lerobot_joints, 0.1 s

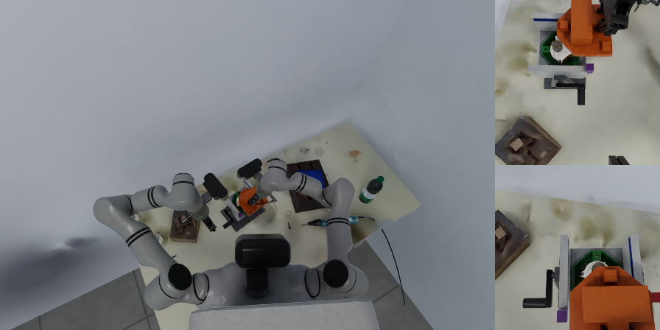R joints 83 88 -113 -86 -104 -101 218, 356 -24 244, 19 15 -97, 59 -81 -1, 22. L joints -72 -55 98 115 66 108 147, 231 151 323, 8 -12 -99, -81 -58 0, 4. Camera -146 48 1287, 54 -4 -84, -4 -100 2
{"right_j1.pos": 82.9, "right_j2.pos": 88.1, "right_j3.pos": -113.1, "right_j4.pos": -85.8, "right_j5.pos": -104.3, "right_j6.pos": -100.6, "right_j7.pos": 218.0, "right_grip.pos": 34, "left_j1.pos": -72.0, "left_j2.pos": -54.7, "left_j3.pos": 98.2, "left_j4.pos": 114.8, "left_j5.pos": 65.7, "left_j6.pos": 107.6, "left_j7.pos": 146.7, "left_grip.pos": 6}

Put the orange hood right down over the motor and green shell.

{"right_j1.pos": 87.0, "right_j2.pos": 91.1, "right_j3.pos": -114.3, "right_j4.pos": -74.9, "right_j5.pos": -106.2, "right_j6.pos": -97.8, "right_j7.pos": 212.6, "right_grip.pos": 0, "left_j1.pos": -72.0, "left_j2.pos": -54.7, "left_j3.pos": 98.2, "left_j4.pos": 114.8, "left_j5.pos": 65.7, "left_j6.pos": 107.6, "left_j7.pos": 146.7, "left_grip.pos": 5}
